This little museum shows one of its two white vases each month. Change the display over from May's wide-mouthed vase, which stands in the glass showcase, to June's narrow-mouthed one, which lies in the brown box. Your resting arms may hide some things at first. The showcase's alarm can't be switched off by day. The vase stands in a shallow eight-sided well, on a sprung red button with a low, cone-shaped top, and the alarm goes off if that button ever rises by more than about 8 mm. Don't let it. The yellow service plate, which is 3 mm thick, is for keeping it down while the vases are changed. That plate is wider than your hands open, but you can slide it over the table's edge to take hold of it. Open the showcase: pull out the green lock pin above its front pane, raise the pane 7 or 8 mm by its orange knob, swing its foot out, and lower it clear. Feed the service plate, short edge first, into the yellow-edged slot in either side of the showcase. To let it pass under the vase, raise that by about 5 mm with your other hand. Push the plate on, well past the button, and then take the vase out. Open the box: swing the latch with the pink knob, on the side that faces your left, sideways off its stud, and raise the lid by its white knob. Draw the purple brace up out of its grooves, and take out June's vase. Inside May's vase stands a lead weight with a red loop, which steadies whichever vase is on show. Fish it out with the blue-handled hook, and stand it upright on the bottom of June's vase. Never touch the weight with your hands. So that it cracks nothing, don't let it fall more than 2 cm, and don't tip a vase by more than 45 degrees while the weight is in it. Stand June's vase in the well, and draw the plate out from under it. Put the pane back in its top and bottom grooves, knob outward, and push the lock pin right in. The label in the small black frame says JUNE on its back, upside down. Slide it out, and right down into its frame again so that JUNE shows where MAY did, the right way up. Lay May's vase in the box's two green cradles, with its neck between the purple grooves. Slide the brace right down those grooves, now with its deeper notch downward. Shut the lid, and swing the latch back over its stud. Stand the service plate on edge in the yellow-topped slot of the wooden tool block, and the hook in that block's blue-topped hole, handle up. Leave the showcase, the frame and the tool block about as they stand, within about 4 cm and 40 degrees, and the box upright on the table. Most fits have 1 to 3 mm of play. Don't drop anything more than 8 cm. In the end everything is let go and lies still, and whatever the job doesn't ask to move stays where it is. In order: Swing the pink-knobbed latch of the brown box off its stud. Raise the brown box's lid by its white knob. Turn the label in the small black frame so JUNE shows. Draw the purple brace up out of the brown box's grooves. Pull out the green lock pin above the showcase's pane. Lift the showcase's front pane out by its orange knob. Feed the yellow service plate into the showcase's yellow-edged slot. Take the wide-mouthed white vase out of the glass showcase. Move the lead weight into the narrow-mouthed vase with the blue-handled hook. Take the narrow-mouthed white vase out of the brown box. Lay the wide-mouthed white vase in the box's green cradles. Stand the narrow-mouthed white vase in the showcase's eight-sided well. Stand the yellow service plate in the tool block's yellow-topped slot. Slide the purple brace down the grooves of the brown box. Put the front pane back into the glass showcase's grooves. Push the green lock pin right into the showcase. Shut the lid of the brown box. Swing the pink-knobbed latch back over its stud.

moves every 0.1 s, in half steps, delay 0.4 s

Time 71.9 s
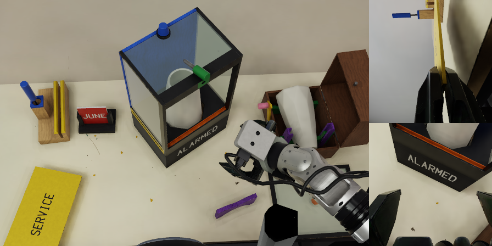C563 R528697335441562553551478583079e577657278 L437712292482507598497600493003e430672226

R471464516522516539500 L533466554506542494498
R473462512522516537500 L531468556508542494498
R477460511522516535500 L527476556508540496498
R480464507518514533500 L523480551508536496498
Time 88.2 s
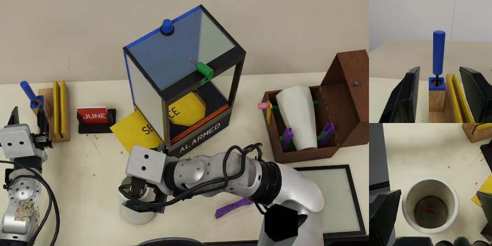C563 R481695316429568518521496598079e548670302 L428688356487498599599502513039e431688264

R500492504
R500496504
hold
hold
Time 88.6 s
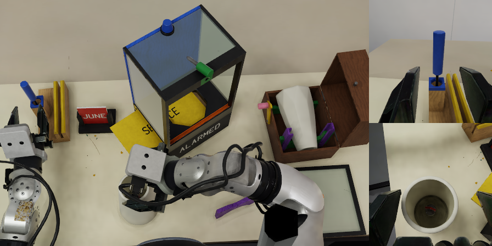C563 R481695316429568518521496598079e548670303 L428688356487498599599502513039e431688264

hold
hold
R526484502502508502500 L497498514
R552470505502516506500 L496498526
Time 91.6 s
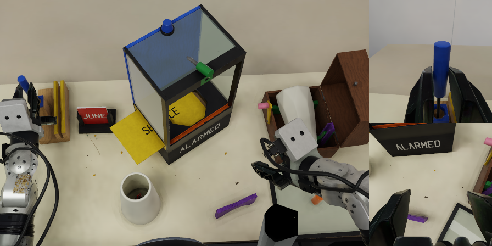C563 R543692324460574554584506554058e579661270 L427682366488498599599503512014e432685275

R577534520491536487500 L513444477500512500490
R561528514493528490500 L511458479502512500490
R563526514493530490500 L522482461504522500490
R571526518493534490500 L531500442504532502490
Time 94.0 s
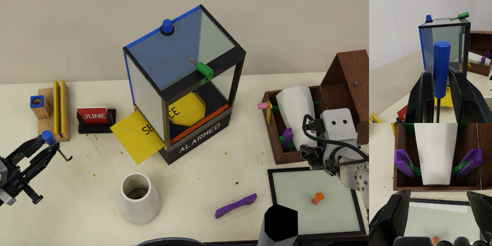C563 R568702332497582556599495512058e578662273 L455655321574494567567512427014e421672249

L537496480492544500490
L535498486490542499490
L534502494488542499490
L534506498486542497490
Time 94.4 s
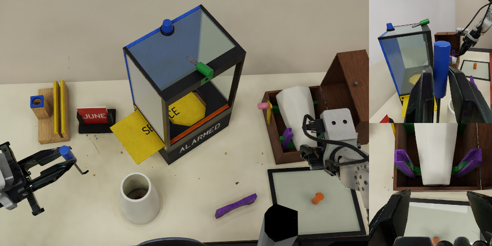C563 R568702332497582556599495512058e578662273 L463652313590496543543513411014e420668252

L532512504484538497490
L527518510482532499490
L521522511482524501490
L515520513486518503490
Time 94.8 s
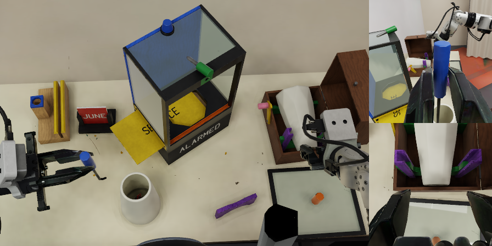C563 R568702332497582557599495512058e578662273 L471650309599499515515513402014e419663260

L509518513488514501490
L509512513490514499490
L509510513490512499490
L509506513492512502490
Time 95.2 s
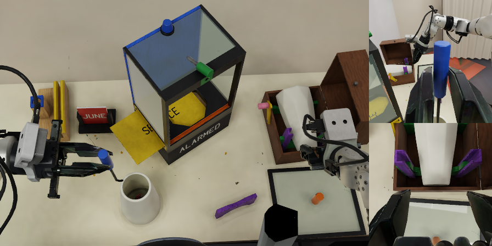C563 R568702332497582557599495512058e578662273 L477650309600499494494508400014e421663271

L507506510494510502490
L502504508494504500490
L498504506
L496500504
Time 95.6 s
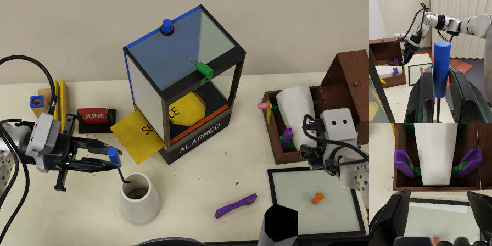C563 R569702332497582557599495512058e578662273 L479652311599499484484505401014e424665277

L498500504
L498500504
L496500504
L498500504
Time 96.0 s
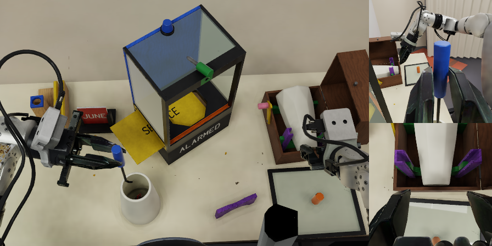C563 R569702332497582557599495512058e578662273 L480653311598500481481503402014e425665279

hold
hold
hold
hold
R499518512 L502528500502500502490
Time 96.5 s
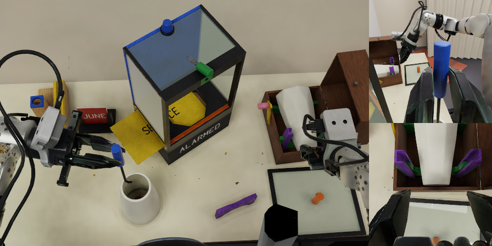C563 R569702332497582557599495512058e578662273 L480653312598499481481502402014e425665279

R496538526 L504560500502498506490
R498546532 L506570500506498508490
R500554534 L508572498506500506490
R502558538 L506576500506500506490
R502546532 L502562500504500504490
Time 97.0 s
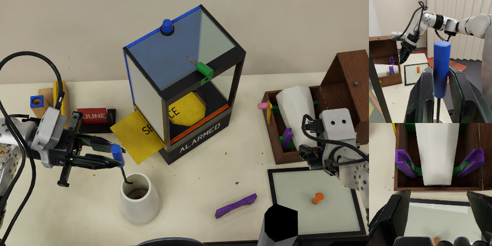C563 R568703333496582557599496513058e578663274 L480655312598499482482500402014e425667279

R505528516 L498564500504500504490
R502510506 L498572500
R500508502 L498554500
R498508502 L500526500e498496500
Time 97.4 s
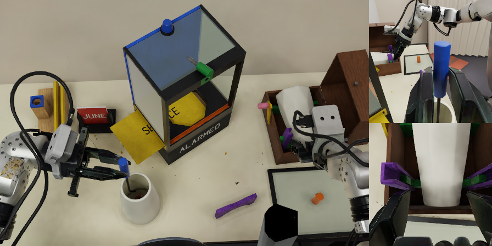C563 R567712339496582557599497512058e575668278 L481668312599501483483501401014e426673277

R498506502 L500508498e494488502
R498506500500500500460 L508502496
R496506500500500500460 L516500495
R498506500500500500460 L522498493
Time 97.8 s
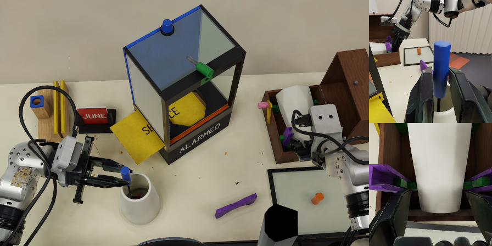C563 R567713340496582557599496513058e575668279 L480678312599502483483501401014e428677276

R498506498500500500460 L527498492
R498476498500500500460 L518500493
R500500500 L500500500500500500490
R500500500 L500500500
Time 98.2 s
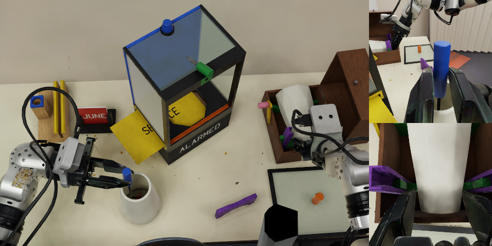C563 R567713341496582557599496512047e575669279 L481679312599503484484502401014e427676276

R500500506
hold
L502498496
L502498496
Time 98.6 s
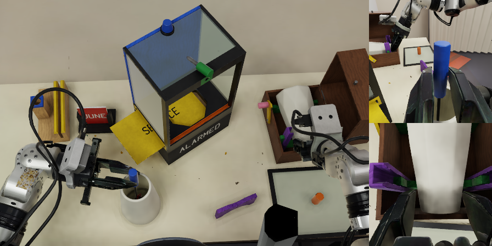C563 R567713340497582557599496512047e575668279 L483679312599502484484501401014e427676276

hold
hold
R500468500 L502500496500502500490
R500438500 L506500494502504500490
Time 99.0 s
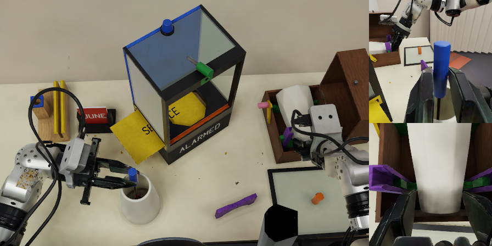C563 R567713341497582557599496512047e574669279 L483679312599502484484501401014e427676276

R498430500 L506502494
R498418504506496498490 L502492496
R496414502504494496490 L498482498500502496490
R498416502504494496490 L494476500
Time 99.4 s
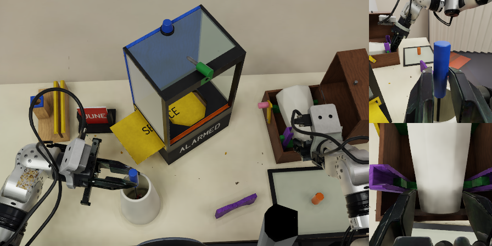C563 R567713340497583556599495512047e574668279 L483678312599502483483502401014e427676276

R498434498507486486490 L492464502500502492490
R505452490505480474490 L492454502500502492490
R501458490506472466490 L494440502
R498458494508470464490 L496428500e488458505
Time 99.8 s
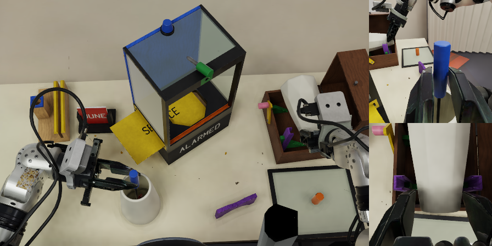C563 R568699340498583556599493514047e575662281 L484677311598502482482501402014e427676276

R498464496510470465490 L500418498e488452507
R496468498512472467490 L502416498
R498472502511480477490 L502440498
R496472502511480477490e503472484 L500438500
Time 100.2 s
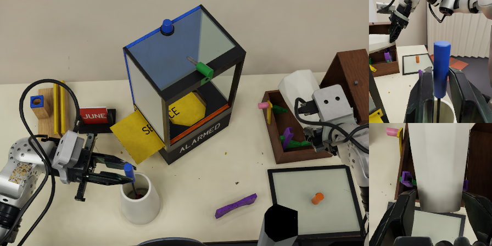C563 R569692338502583556594480527047e576656280 L482669311598499482482502402014e426673277

R496472502511478475490 L500428500
R496476502511480479490 L498436500
R492480504511478479490 L496436502
R496476504513476475490 L496428504
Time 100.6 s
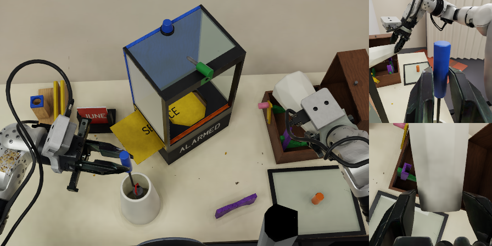C563 R569688337507580559584464540047e577651277 L482657311598498481481502402014e425665278

R496476504511480477490 L496434504
R494476504513478477490 L496466506
R492478504514474473490 L496490506
R490476503518468467490 L498494504
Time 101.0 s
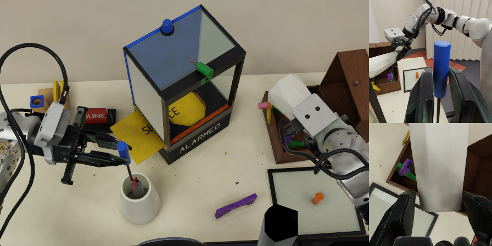C563 R569686336508578562575454548047e577648275 L483647310598499480480502402014e425661280

R484478505518466467490 L498494504
R484480505518466467490 L498494504
R482480507518466467490 L498494504
R482482505518466467490 L498496502
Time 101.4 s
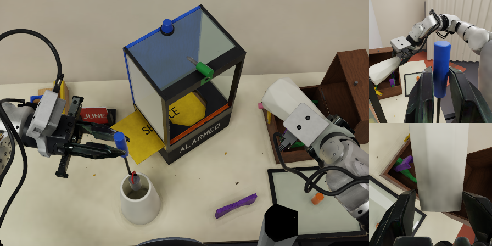C563 R569684336510573568557440557047e578645272 L483640311598498481481502402014e426657281

R482482505518466467490
R482484505520466467490
R482484505520466467490
R482486505520466467490
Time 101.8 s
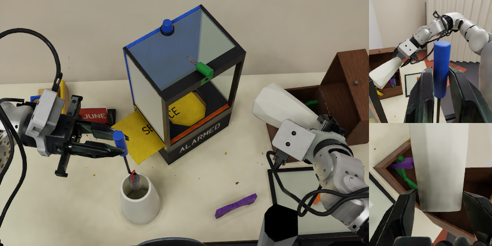C563 R567682337508568573535429561047e578642269 L483639311598498481481502402014e426657281

R482486505520468467490
R480488505520468467490
R480490505520468467490
R480490505520466465490
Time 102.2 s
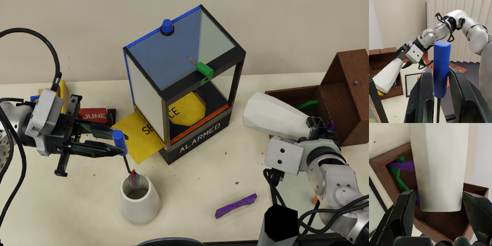C563 R563681337503560580506420560047e577639267 L482639311598498481481502402014e426657281

R480490505520466465490
R480490503520466465490
R480492503520468467490
R480492503520468467490
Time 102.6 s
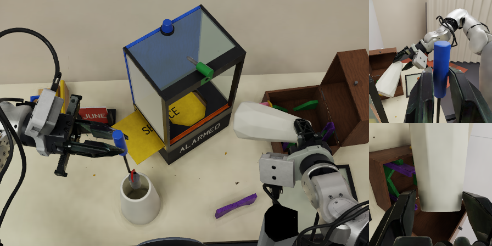C563 R559680338496554584480417552047e577638266 L482639311598498481481502402014e426657281

R478494503520466467490
R476496501520466467490
R476496501520466467490
R478496503520468467490
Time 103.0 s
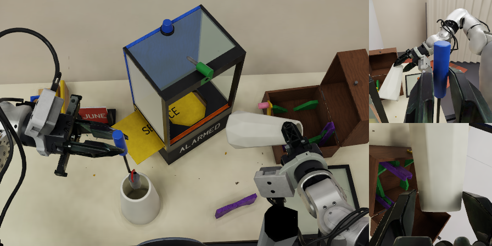C563 R555680339489548587455420539047e577638266 L482639311598498481481502402014e426657281

R480496501518468467490
R482498501518468467490
R484498499518468465490
R482500499518468467490
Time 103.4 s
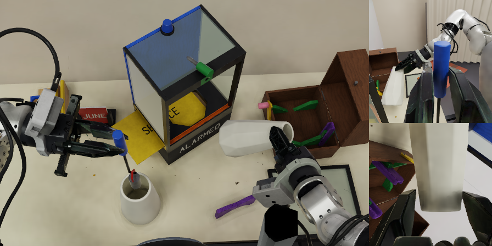C563 R549679339479544587434427521047e577639266 L482639311598498481481502402014e426657281

R480500499516468467490
R480500499516468467490
R482500499516468467490
R490494501513480479490
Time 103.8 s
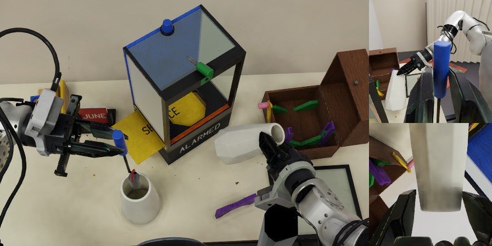C563 R544679339470541586419441500047e577640266 L482639311598498481481502402014e426657281

R492492502513482481490
R488492501513480481490
R490494501513480481490
R488494501513478479490
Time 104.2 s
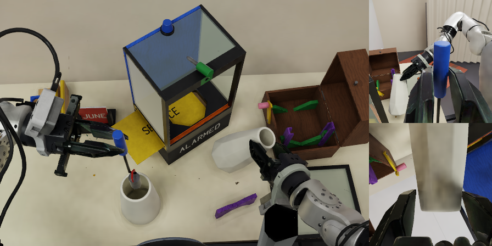C563 R539680337461543582412457481047e578641267 L482639311598498481481502402014e426657281

R488494499513476477490
R490492501511478481490
R496490504509488488490
R500490506506496496490
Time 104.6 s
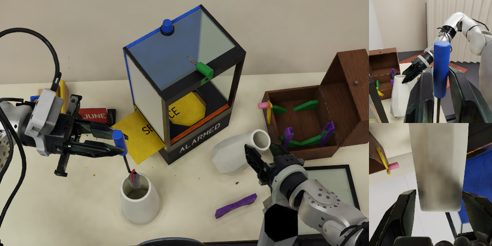C563 R536681336457544579411468468047e578642267 L482639311598498481481502402014e426657281

R500490506506500500490
R500488508
R500488508
R502490506
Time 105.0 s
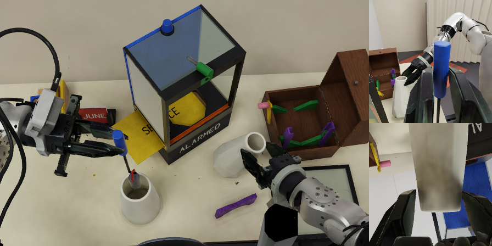C563 R534681335452546575412478458047e578642267 L482639311598498481481502402014e426657281

R502494504
R502496504
hold
hold
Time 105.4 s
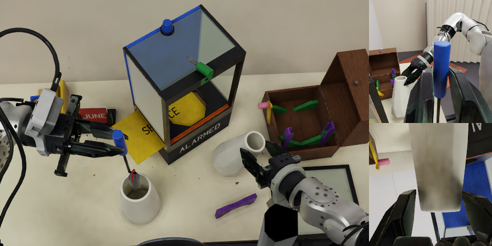C563 R533680336452545575412479457047e578642267 L482639311598498481481502402014e426657281

hold
hold
R494502496503488490490
R488504493507478480490
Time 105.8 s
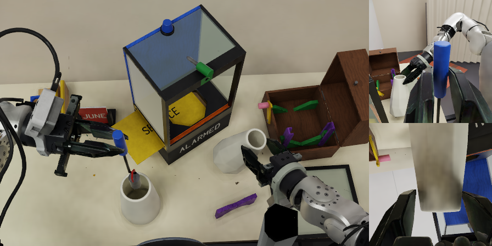C563 R534679336452543576412479457047e578642267 L482639311598498481481502402014e426657281

R490504493507480480490
R488504493507478478490
R488504491507476476490
R490502493507478480490
R496504496503488488490
